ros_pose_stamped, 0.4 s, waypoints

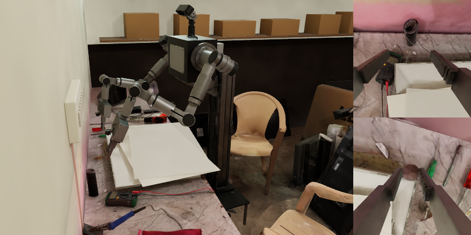R 594 -243 90, 16 2 -99, 9 -100 0, 26. L 663 380 211, 42 -6 -90, -15 -99 0, 62. Base. Camera 859 1668 843, -36 -87 -34, -93 38 0
right_pose: {position: {x: 0.5939, y: -0.2433, z: 0.0896}, orientation: {x: -0.996, y: -0.047, z: -0.078, w: 0.005}}
right_gripper: {position: 0.0256}
left_pose: {position: {x: 0.6632, y: 0.3798, z: 0.2109}, orientation: {x: 0.973, y: -0.076, z: 0.218, w: 0.015}}
left_gripper: {position: 0.0621}
base: {forward: 0.0000, left: 0.0000, turn_left: 0.000}

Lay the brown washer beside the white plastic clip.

right_pose: {position: {x: 0.6151, y: -0.2132, z: 0.0271}, orientation: {x: -0.995, y: -0.056, z: -0.083, w: 0.005}}
right_gripper: {position: 0.0000}
left_pose: {position: {x: 0.6632, y: 0.3799, z: 0.2109}, orientation: {x: 0.973, y: -0.076, z: 0.218, w: 0.015}}
left_gripper: {position: 0.0622}
base: {forward: 0.0000, left: 0.0000, turn_left: 0.002}
